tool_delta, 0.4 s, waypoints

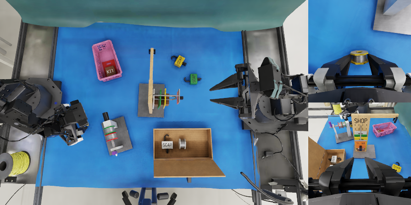R 185 524 125, -90 43 1, 1 0 100, 25. L -285 746 58, 31 94 15, 43 0 -90, 37. Camera 771, 1 98 19, 100 -1 0

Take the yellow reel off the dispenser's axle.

R500500500500500500499 L502500498500500500491
